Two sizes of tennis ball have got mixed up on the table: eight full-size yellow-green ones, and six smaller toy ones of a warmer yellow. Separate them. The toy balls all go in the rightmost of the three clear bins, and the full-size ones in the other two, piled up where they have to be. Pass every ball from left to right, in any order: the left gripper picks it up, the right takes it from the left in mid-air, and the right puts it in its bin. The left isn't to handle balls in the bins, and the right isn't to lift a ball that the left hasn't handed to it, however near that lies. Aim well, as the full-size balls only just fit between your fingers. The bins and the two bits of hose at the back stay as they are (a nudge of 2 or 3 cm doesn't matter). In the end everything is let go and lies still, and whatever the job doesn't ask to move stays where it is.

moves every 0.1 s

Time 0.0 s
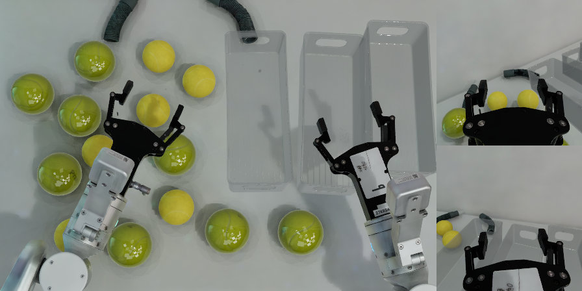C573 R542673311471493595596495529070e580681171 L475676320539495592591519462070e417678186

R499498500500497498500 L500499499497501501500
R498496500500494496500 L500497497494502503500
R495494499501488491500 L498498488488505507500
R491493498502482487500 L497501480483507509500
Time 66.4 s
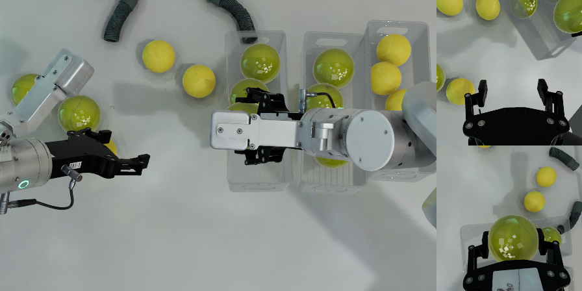C573 R507676308448579534505464593062e596625231 L463680301552578536581470450070e388634213

R513506507497523484490 L452536496497476520500
R511509507497523484490 L461537499498478517500
R510510507497523484490 L468541502498480515500
R508516506497521486490 L483534503498487510500
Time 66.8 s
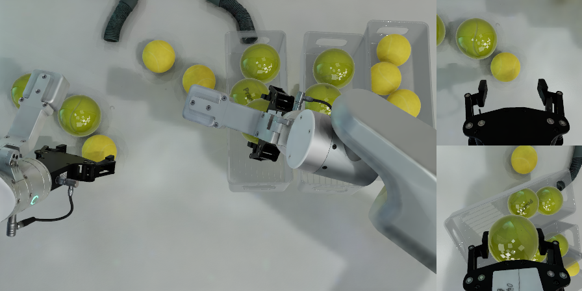C573 R513681312482589542529464589062e588623236 L448694303520587546597489478070e387635211

R507521506497519487490 L495526504498494506500
R503522502497512492490 L498515503499497503500e504499506
R509517506499510492490e480471510 L497508501e500495503
R508507506501505494490 L496501501
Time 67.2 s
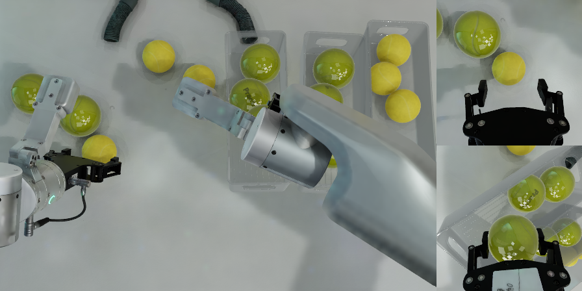C573 R514689312498592540540464584062e579617241 L448699303516588545598492481070e389636213

R502501503 L495500501
R500498501 L496501500
L496502500
R500498501 L497501500
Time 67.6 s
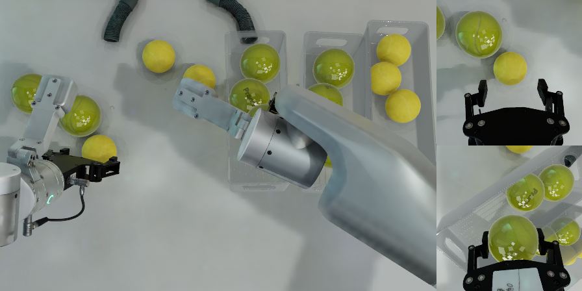C573 R514689313499591541539463584062e578616241 L448699303516588545598492482070e389635213

L498501501
hold
hold
hold
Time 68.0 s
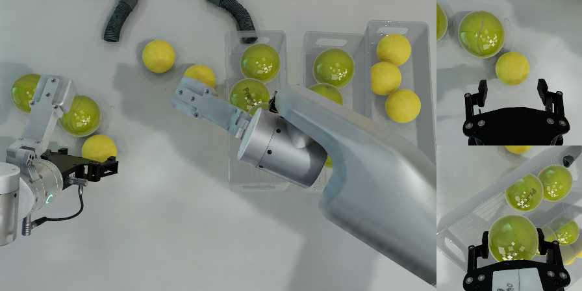C573 R514689313499591541539463584062e578616241 L447699303515588545598492482070e389635213

hold
R499509501 L502506503
R499518501 L503512506
R499529500 L506518508
R499532499e494507501 L506522508
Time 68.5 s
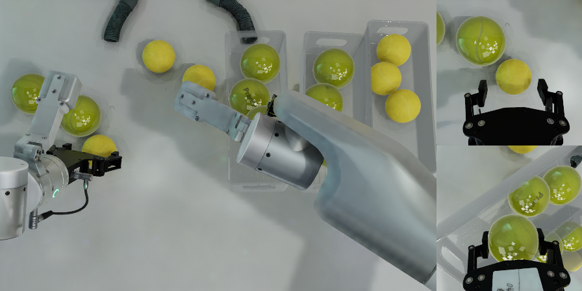C573 R514696314499591541540463584062e577619241 L448703307515588546598493482070e391637215

R499529499e494503502 L505520506
R501522500 L504517504
R500513500 L503511503499500500490
R500509498 L503507501499500499490
